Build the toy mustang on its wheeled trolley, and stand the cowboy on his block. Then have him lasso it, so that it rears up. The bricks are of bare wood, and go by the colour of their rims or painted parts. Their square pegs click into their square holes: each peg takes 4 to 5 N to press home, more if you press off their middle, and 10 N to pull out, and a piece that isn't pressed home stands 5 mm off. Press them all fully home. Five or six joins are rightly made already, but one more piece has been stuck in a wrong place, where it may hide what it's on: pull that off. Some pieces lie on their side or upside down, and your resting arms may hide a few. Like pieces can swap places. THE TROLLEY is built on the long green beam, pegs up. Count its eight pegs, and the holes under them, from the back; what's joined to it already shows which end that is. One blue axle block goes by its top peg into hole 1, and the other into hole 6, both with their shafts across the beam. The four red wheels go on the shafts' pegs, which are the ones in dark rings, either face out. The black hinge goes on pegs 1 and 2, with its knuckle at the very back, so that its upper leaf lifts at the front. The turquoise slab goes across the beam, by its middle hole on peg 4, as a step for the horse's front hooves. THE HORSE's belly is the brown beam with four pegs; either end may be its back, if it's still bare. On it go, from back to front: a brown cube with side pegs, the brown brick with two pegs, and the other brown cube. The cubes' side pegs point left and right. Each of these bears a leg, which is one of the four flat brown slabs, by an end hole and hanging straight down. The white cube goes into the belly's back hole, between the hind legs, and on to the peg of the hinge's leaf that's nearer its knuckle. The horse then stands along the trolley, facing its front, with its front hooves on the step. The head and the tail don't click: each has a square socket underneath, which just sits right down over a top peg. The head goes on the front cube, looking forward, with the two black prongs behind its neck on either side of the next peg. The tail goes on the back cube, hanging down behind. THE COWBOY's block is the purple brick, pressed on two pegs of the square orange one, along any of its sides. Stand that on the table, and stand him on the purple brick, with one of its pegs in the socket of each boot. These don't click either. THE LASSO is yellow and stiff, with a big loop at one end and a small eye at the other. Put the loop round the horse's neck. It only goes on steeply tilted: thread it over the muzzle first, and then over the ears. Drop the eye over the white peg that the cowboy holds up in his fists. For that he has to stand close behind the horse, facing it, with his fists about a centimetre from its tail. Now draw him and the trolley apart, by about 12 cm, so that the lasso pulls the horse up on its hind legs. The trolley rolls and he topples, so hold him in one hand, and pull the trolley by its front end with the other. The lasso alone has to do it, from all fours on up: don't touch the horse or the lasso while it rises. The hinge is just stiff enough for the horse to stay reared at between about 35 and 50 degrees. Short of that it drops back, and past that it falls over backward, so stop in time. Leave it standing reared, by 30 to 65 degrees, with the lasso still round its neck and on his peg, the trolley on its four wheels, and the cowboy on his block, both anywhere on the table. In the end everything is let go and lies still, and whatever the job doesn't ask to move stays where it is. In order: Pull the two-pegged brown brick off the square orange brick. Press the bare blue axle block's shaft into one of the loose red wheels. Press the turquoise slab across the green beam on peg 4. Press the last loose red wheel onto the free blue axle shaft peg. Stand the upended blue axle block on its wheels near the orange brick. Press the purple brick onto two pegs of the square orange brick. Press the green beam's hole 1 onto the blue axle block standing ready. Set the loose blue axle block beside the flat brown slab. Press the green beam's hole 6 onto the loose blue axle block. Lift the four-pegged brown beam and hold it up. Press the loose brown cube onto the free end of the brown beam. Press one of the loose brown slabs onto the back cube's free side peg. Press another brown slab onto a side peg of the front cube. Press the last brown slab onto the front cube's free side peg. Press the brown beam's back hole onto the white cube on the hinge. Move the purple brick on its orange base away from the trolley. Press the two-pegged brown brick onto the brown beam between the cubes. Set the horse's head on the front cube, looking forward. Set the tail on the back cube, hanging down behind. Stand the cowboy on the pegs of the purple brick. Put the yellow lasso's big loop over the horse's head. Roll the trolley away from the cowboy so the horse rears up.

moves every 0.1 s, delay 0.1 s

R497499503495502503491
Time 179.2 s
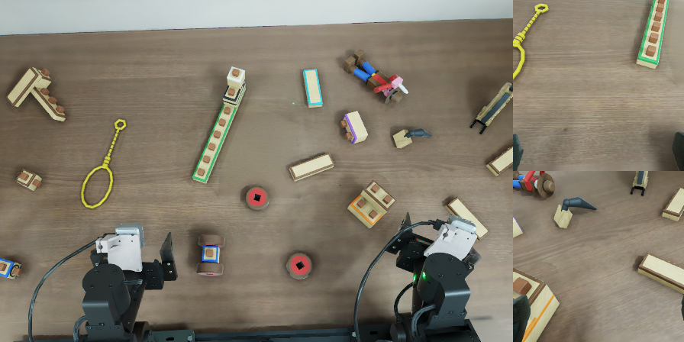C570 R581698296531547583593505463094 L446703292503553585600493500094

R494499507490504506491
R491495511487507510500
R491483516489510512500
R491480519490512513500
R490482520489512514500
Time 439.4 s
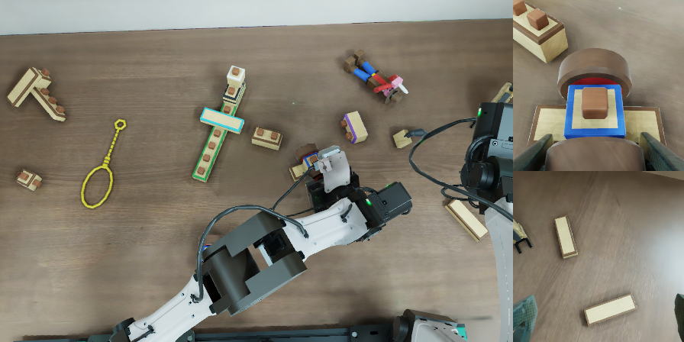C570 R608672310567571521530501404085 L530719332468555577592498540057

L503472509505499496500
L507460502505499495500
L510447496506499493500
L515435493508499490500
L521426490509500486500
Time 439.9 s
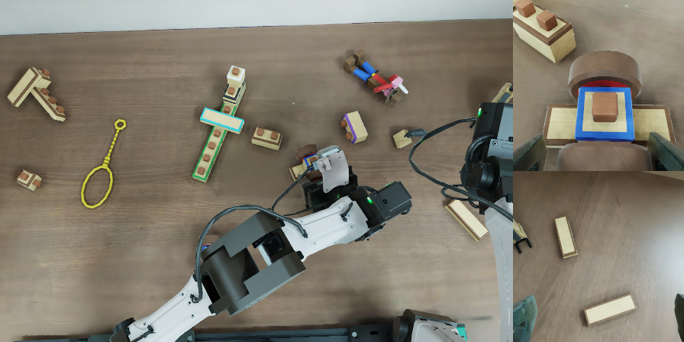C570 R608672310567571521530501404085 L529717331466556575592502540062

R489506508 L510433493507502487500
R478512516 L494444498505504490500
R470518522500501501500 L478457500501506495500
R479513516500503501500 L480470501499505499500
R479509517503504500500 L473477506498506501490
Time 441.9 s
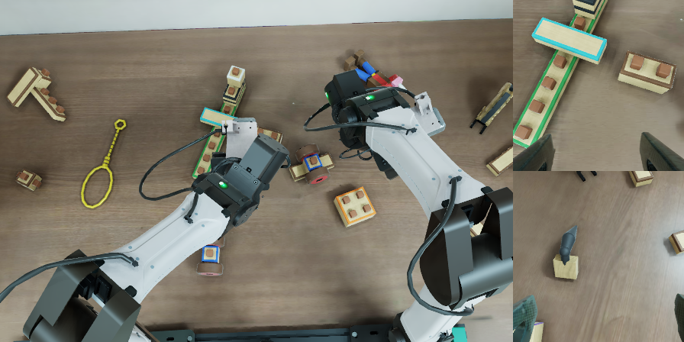C570 R570693337566573520530499405085 L488699332495575566600502506053

R477511518503502499500 L476484503498514500500
R474511521503502500500 L472485503497515500500
R466515525 L463483505496515500500
R475514517 L475483504499513500500
R475514516 L478482504499514500500
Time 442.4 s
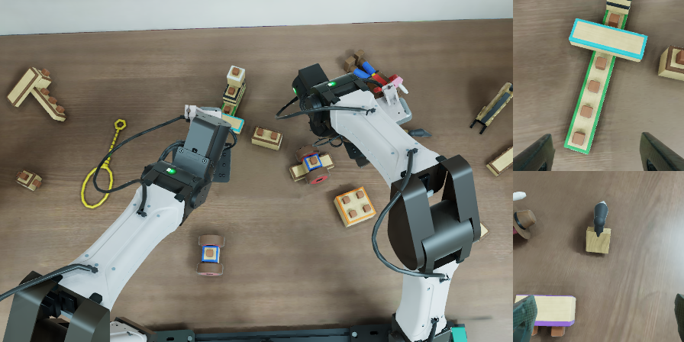C570 R559699345566572521530500405085 L473698334501580559600503495053

R472514519 L474479506499515499500
R467517523 L468476509499515499500
R473516516 L479470514504513498500
R485517512 L486469515506514498500
R493516511 L487473512504512498500
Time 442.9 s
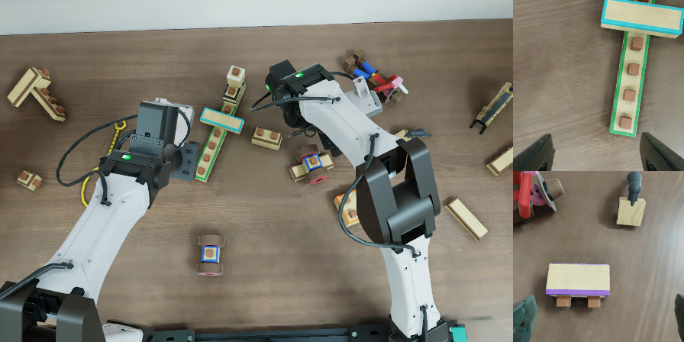C570 R549704352566572521530501404085 L460698334509586550598501481053

R496517510 L485475511504511499500
R497518509 L487477512504509499500
R497516509 L490481511504508500500
R497513508 L491483511504507500500
R497512508 L492483511504506500500
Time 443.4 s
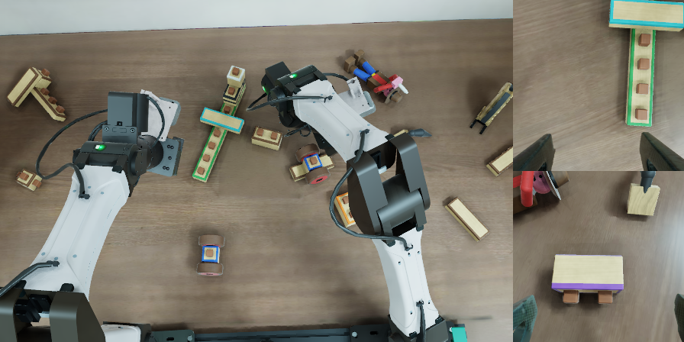C570 R548709354567572521530500404085 L454695335513587547597500474053

R498511508 L492482511504505499500
R498512508 L492482511504505499500
R499512507 L492482511504505500500
R500510506 L494483510505504500500
R500508505 L497483510505503500500
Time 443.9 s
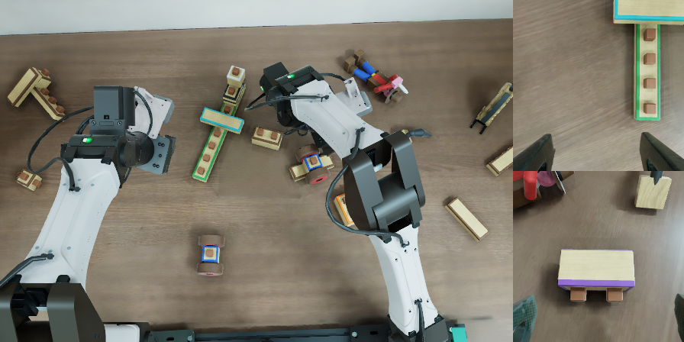C570 R547712355566572521529501404085 L451695335515588545595499469053

R501506504 L498484509505502500500
R500506504 L498484509505501499500
R501506504 L498484509505501499500
R501506503 L498484509505501499500
R501506503 L498484509505501500500
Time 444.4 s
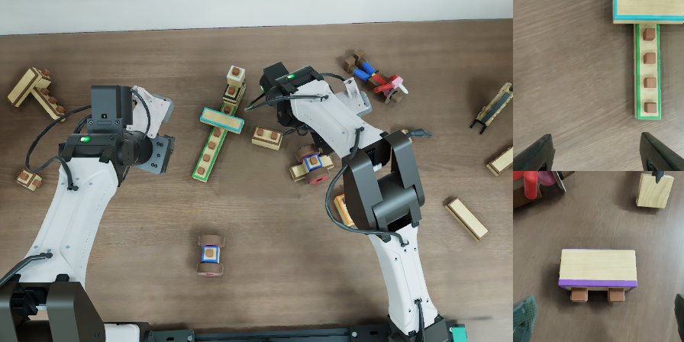C570 R547712356566572521529501404085 L451694335516588545595499468053

R500506503 L498484509505501500500
R500506503 L498484509505500500500
R500506503 L498485509505500500500
R500506503 L498485509505500500500
R500506503 L498484509505500500500
R500506503 L498485509505500500500
R501505502 L498485509505500500500
R501503502 L498485509505500500500
L498484509505500500500
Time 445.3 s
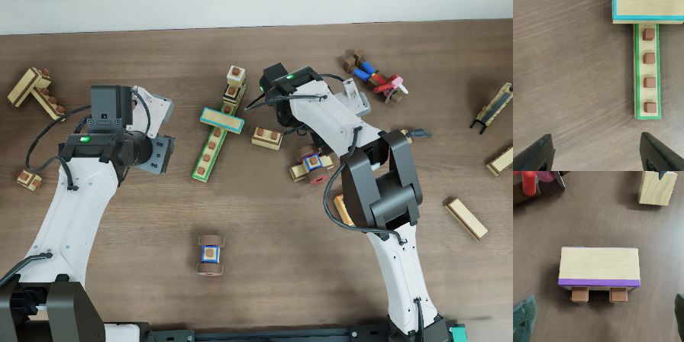C570 R547713356567572521529500404085 L451694335516588545595499468053

L498485509505500500500
L498486508504500500500
L498488506504500500500
L498488506504500500500
L498489506503500500500
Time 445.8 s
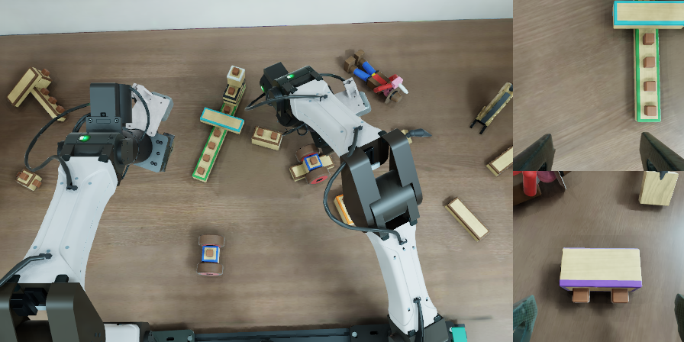C570 R547713356566572521529501404085 L451693336516587546595499468053

L498489506503500500500
L498489506503500500500
L498490505503500500500
L498490505503500500500
L498490505503500500500
R506506503 L498490505503500500500
R511513506 L498490505503500500500
R512512502 L498491504
R514515496496499498500 L499494503
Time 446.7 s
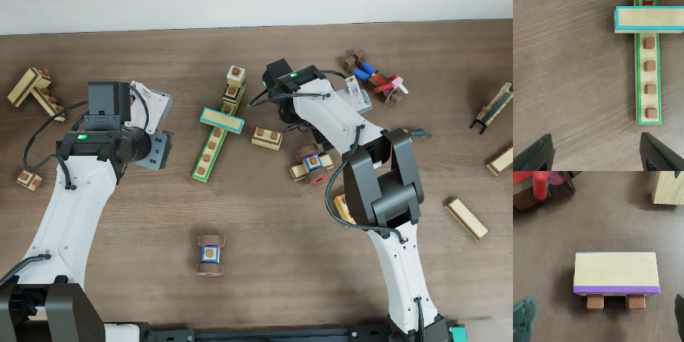C570 R548714360565572523528505404085 L450692337516587547595500468053

R513517494496498497500 L500496501
R514517493496498497500 L501497500
R514513493496499497500 L501497500
R511508493496499497500 L501497500
R509507493496499497500 L501497500
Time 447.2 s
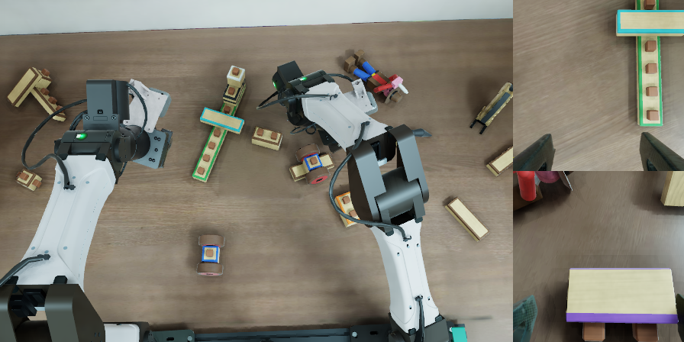C570 R552719361565572523529505404085 L450691338516586548595500468053

R508508493496499497500 L501497500
R510510493497499497500 L500497500
R511511493497500498500 L500498500
R511511492496500497500 L500498500
R508508492496500498500 L500498500
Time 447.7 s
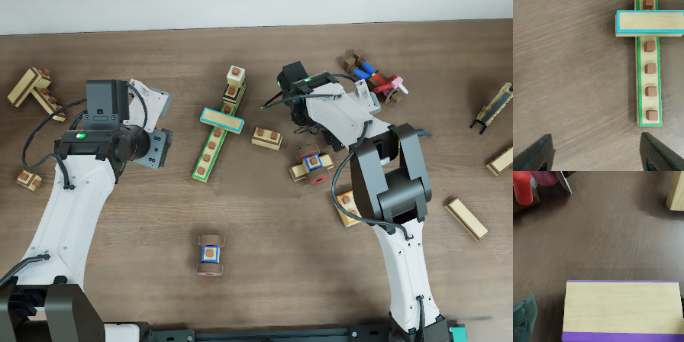C570 R554721362565572524529505404085 L450691338516586548595500468053

R505508492496499498500
R504507491496499498500 L500498500
R504507490496499498500 L500498500
R504507490496500498500 L500498500
R504506491496500498500
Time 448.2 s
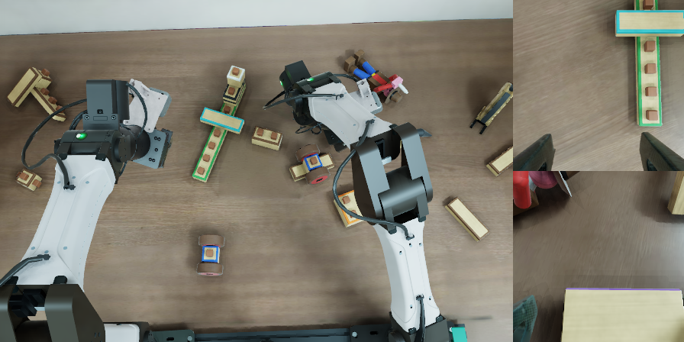C570 R555721362565572523529505405085 L450691338516586548595500468053

R504506491497500498500
R504506491497500498500
R504506491497500498500
R504506491497500498500
R504506491497500498500
R504506491497500498500
R504506491497500498500
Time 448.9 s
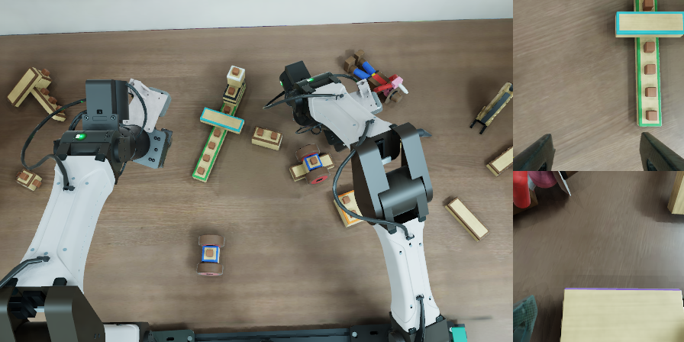C570 R555722362565572523529504404085 L450691338516586548595500468053

R503503493497500498500
R501501497
R501500498
hold
R500500499500500499460
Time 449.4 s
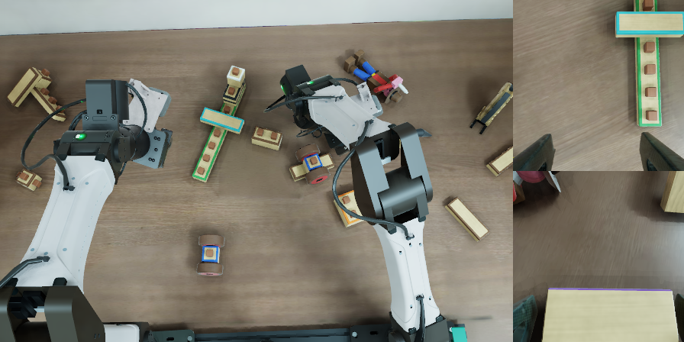C570 R556723361566572522529502404085 L450691338516586548595500468053

R500500499500500499460
R500500498500500499460
R500500498499500499460
R500500498499500499460
R500500498499500500460
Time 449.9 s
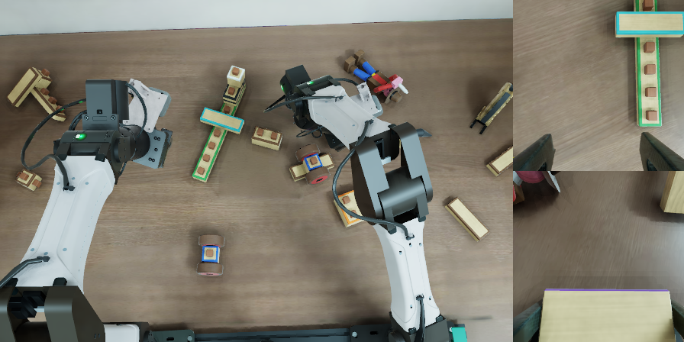C570 R556723360566572522529502404063 L450691338516586548595500468053

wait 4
R499486499500500502490
R497473498501500505490
R496461499503499508490
R493449502505499511490
R492451495503499517490
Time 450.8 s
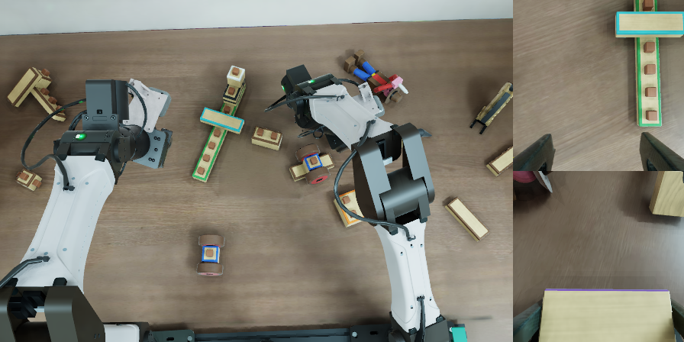C570 R556720359565574520530499404063 L450691338516586548595500468053

R491461488500499522490
R490475479496498526490
R489484473493497527490
R487489471492496528490
R485489471492496529490
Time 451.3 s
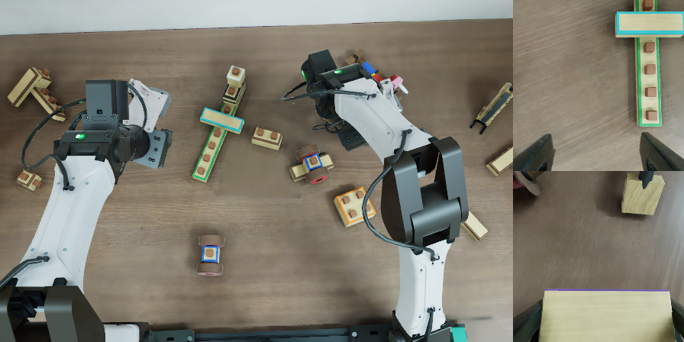C570 R556711350543589514529501404063 L450691338516586548595500468053

R484488470492496529490
R483487471492496530490
R482487470492496530490
R482487469492496530490
R481484470492497531490
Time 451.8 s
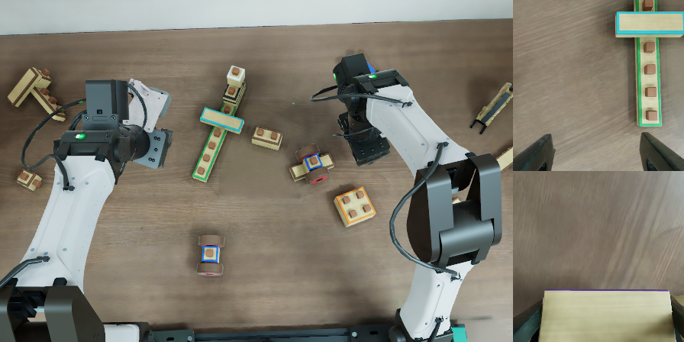C570 R555711340516599502530497405063 L450691338516586548595500468053

R480481472494497531490
R479479474495497532490
R479478473496497532490
R479477474496497532490
R479477474496497532490
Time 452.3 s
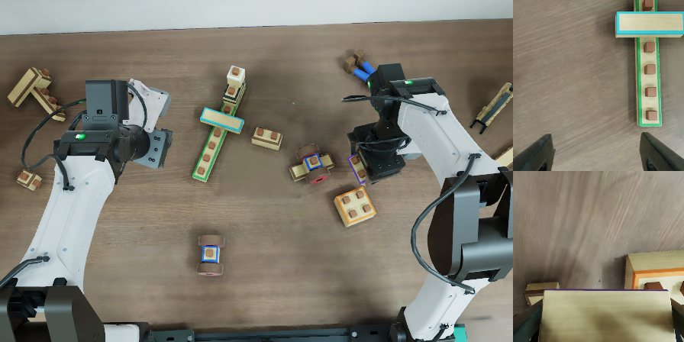C570 R553709328484598488531493405063 L450691338516586548595500468053

R478477475497497532490
R478476476497497532490
R479475476498497532490
R480475479499498531490
R483478487502499525490
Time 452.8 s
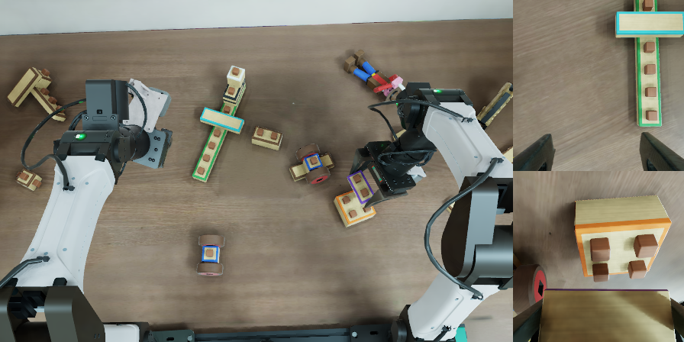C570 R551706316454585474534490406063 L450691338516586548595500468053

R484486494505499519490
R486493498505500515490
R488496498504500513490
R490497500504501511490
R491499501503501510490
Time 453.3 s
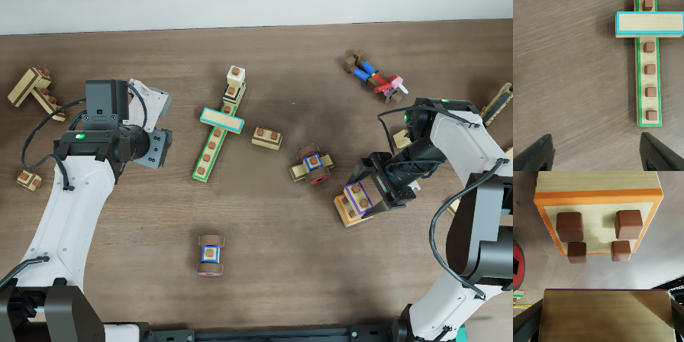C570 R548706311441576472537493407063 L450691338516586548595500468053

R491500501502501509490
R492501501502501509490
R492503500501502509490
R492501501501502508490
R492498502501502507490
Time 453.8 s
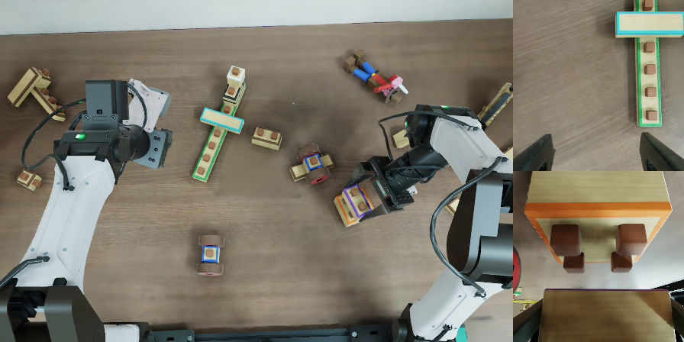C570 R548709310438573472537496407063 L450691338516586548595500468053

R493495503502502507490
R493495503502502506490
R493495503502502506490
R493495504502502506490
R493495504502502506490
R493495504502502506490
R493495504502502505490
R493495504502502505490
R493495503501502505490
R494495503501502505490
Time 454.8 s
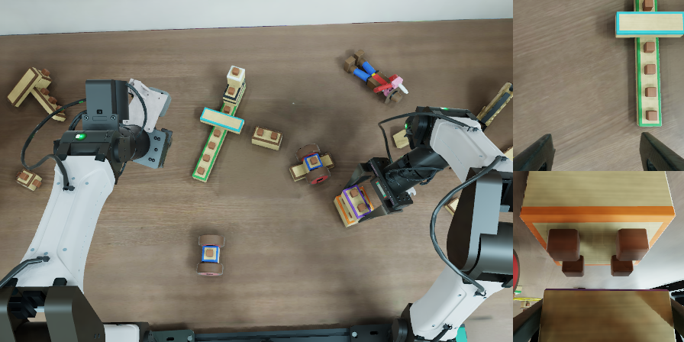C570 R548709310437573472537497407063 L450691338516586548595500468053

R493495503501502505490
R493495503501502505490
R493495503501502505490
R493495503501502505490
R493495503501502505490
R494495503501501505490
R496497502501501503490
R498498501
R499499501
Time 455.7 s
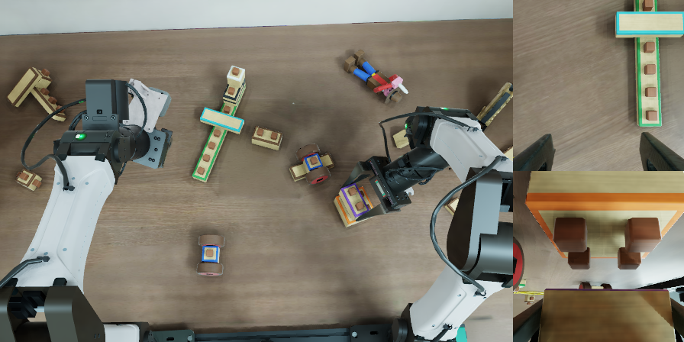C570 R547708311434570474536498407063 L450691338516586548595500468053

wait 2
R499502501
R499505501
R500506501500500502490
R500507500
R500508500
R500505500
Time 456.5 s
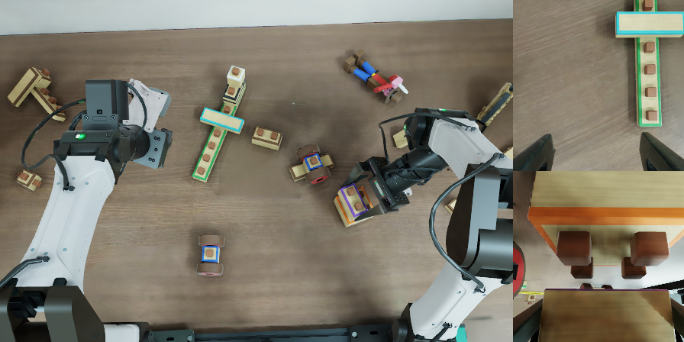C570 R546710311433570474536499407063 L450691338516586548595500468053

R500502500
hold
hold
R500504499498500501490
R500506498497500501490
R500507498497500501490
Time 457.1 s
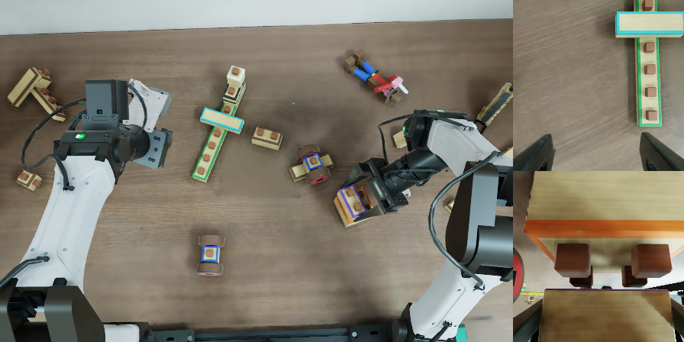C570 R546712311433569473536498407063 L450691338516586548595500468053

R500506498497500500490
R500508497496500500490
R500507498497500500490
R500505498
R501504498
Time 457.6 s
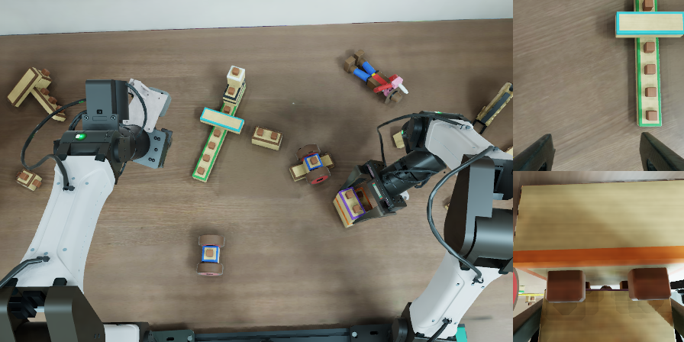C570 R546713311432567471535495406063 L450691338516586548595500468053

R501504498
R501504498
R501504498
R501504498
R501504498
R501504498
R501504498
R506510496499497495490
R510517493500495491490
R514523490500494488490
R517526488499492486490
R519526487499492484490
R522529486498491483490
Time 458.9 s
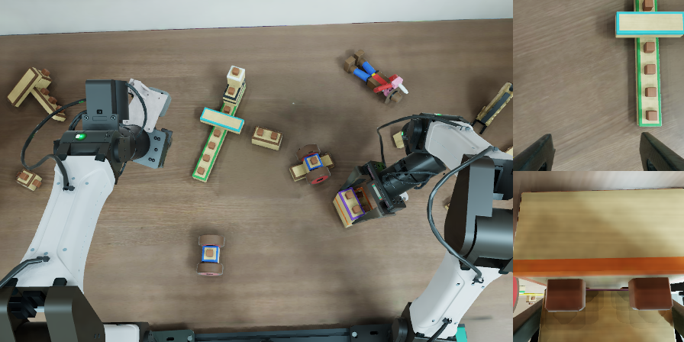C570 R546714311431567472535497406063 L450691338516586548595500468053

R525532485497491481490
R526532484496491480490
R528534483495490479490
R530536482495490478490
R531538482494489477490
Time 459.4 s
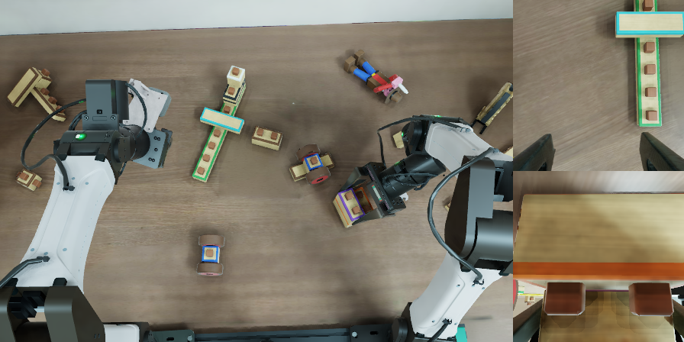C570 R546715310431568473536499407063 L450691338516586548595500468053

R532540481494489476490
R532540481494489476490
R533540481494489476490
R533540481493489476490
R532539481493489476490
R532540481494489476490
R532540481494489476490
R532539481493489476490
R532540481493489476490
R528534484494491479490 L510502511
R523527487495492483490 L520503523
R519522489496494486490 L527504532
R514516492497495490490 L529507536
R509510495498497493490 L528508536
R504505498499498496490 L527507537500497501500
R499499501500500500490 L527507537500497501500
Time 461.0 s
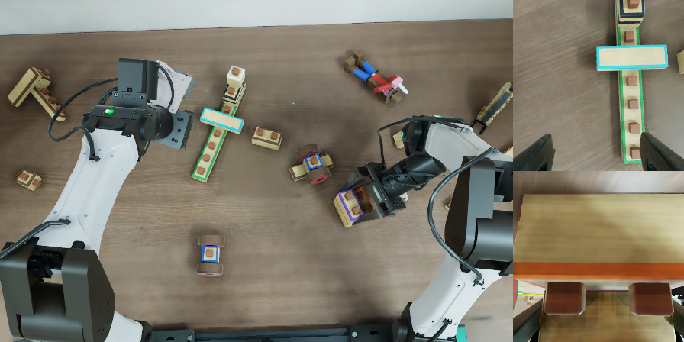C570 R546715310432568473536499407063 L461692349519586548594499465053

R495493504501501503490 L527508537500497501500
R491488506502503506490 L528509536499496501500
R492489507502503506514 L529510536499496502500
R493490507502502505512 L529512535498496502500
R495492505502501503510 L528513534499497502500
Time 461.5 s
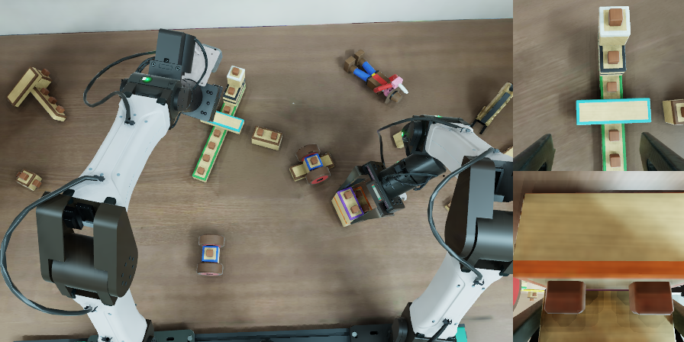C570 R545714311429566474534500406069 L474692363520585549594498465053

R497493505 L523522532499497502500
R498494504 L520530531498497502500
R498494504 L518535529498497502500
R506485509504500500500 L512527519498497502500
R514475514506500500500 L507517510499498502500
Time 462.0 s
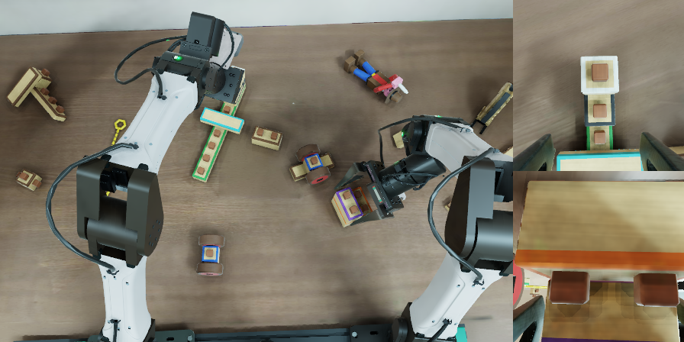C570 R545713311428565474534500406074 L482700375520586548594498466053

R513476515507500500500 L504507507500498502500
R515476519510499499500 L503504506
R515475515510498498500 L503507505
R516474517511498497500 L502509504500498502500
R513480513509498497500 L502509503
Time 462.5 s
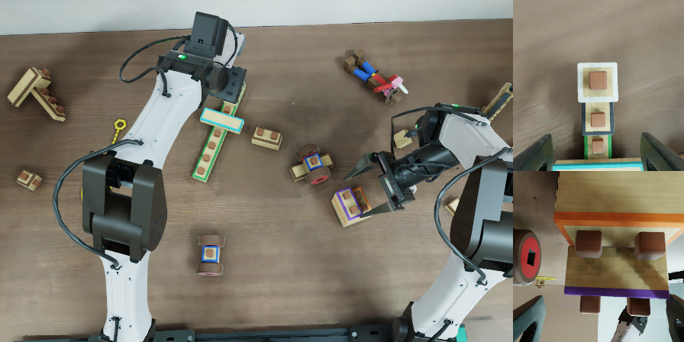C570 R550706315427564477532503405074 L483700376519585548594498466053

R510482510515497497500 L502510503499498502500
R508483508520495496500 L502510502499498503500
R507483507525494495500 L502510502499498503500
R504485503526494495500 L502510502499499502500
R502488500525494496500 L503510502
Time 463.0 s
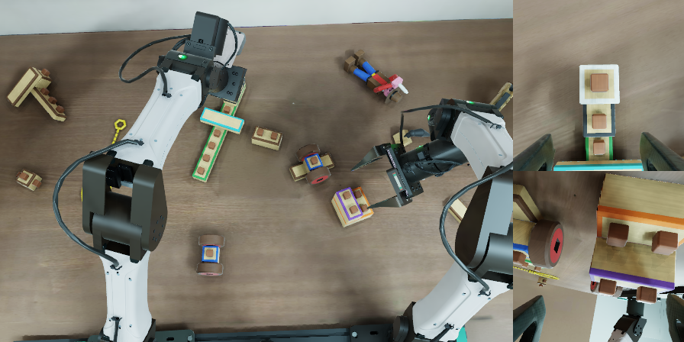C570 R552703318429569488537522410074 L483700376519585549594498467053

R501489500525494496500 L503510502
R501489500525494496500 L503510502
R500488500525494497500 L502510502499499502500
R500488500524494497500 L502510502499499502500
R499488500524494498500 L503510502
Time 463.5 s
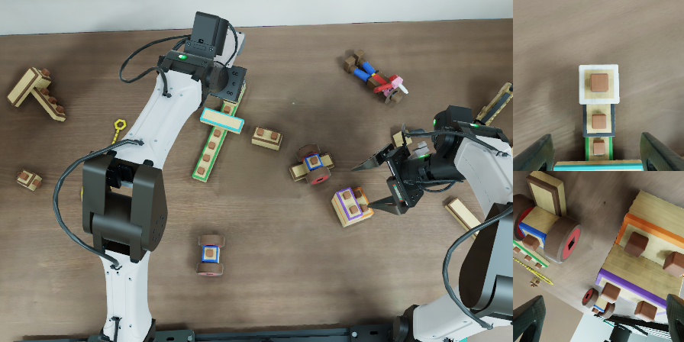C570 R552703318432573504543544422074 L483700376519585549594498467053

R498487501525494498500 L502510502
R498485502526494498500 L502510502
R498484502526494498500 L502510502
R498484502526494498500 L502510502
R497484502526494499500 L502510502
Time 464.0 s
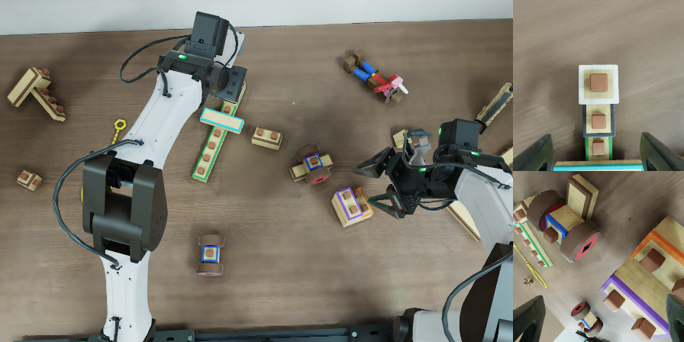C570 R552702319434571524551566445074 L483700376519585549594498466053

R497484502526494499500 L502510502
R497484502526494499500 L502508502
R497484501526494498500 L501503502
R497484500526494498500 L500498502
R497484500526493498500 L500496502
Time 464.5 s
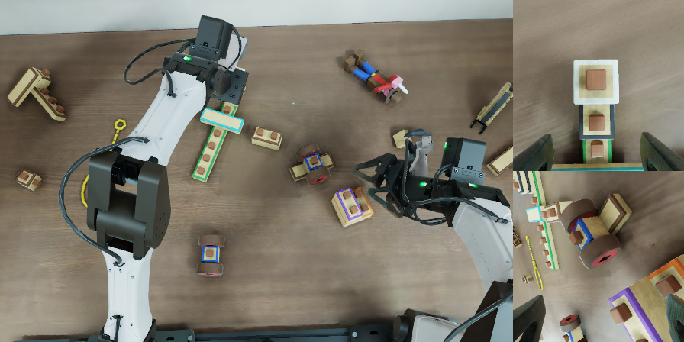C570 R551701320434562542555578472074 L483703376517586548594499467053

R497486499518495499500 L500497502
R497488499510496500500 L500497502
R498489500506498500500 L500498501
R499489501506498500500 L500498501
R499489501505499500500
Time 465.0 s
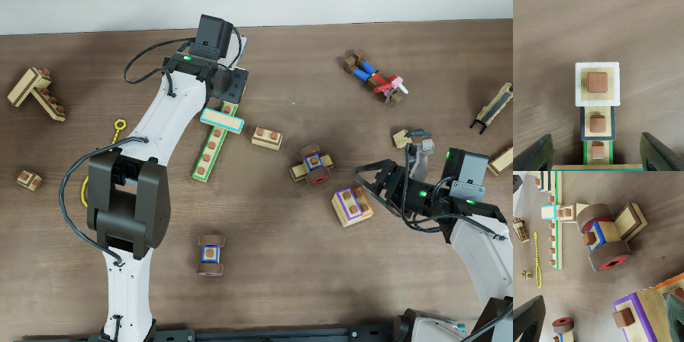C570 R551700320432557547557581483074 L483703377517586548594499467053

R499490501505499500500
R499490501505499500500
R499490501505499500500
R499490500505499500500
R499490500505499500500
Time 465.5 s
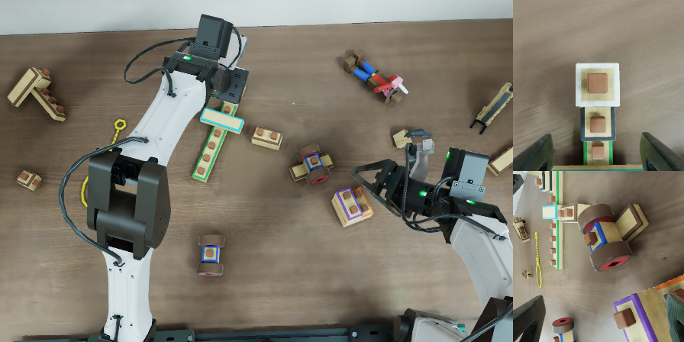C570 R551700320432557547557581484074 L483703377517586548594499467053

R499490501505499500500
R499490501505499500500
R499490501504499500500
R500490501504499500500
R500490501504499500500
R500490501504499500500
R499490501504499500500
R499490501504500500500
R500490501504500500500
R500491501504500500500
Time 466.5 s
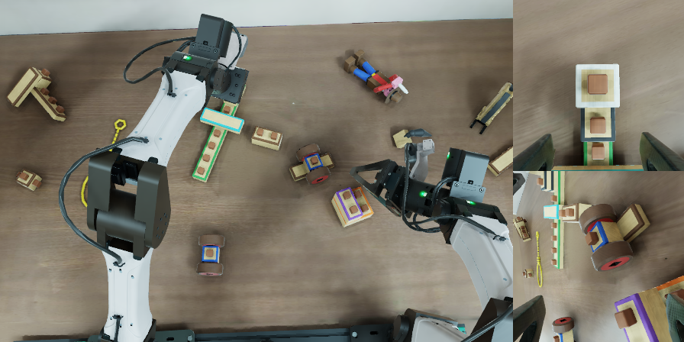C570 R551699320432556547557581485074 L483703377517586548594499467053

R499492501503500500500
R499493500
R499493501
R499493501
R500493501
R499493500 L502506504
R499493500 L504512508
R500493501 L506524513
R500493500 L507532513
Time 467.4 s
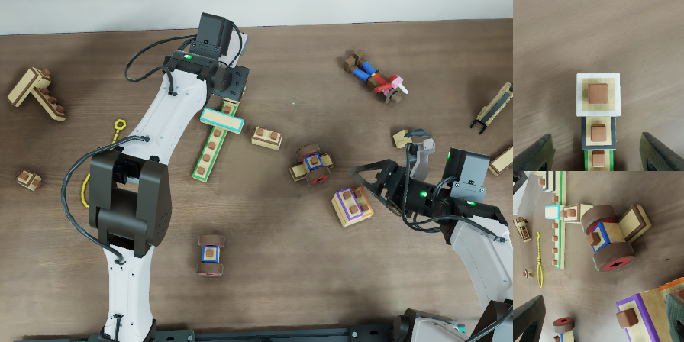C570 R551699320432556547557581485074 L484704379518585549594500467053

R499493501 L507533512
R499493501 L506527509
R499493501 L505515506
R499493501 L504510506
R499493501 L505509506
